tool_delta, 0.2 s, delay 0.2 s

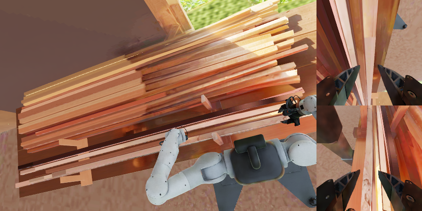R 171 1524 230, -54 83 -11, -22 -1 97, 48. L -472 1529 97, -34 94 -8, 22 0 -98, 47. Camera 1708, -34 92 21, 94 35 0

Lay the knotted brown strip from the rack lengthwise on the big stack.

R495495509501500501501 L502504506500500500501
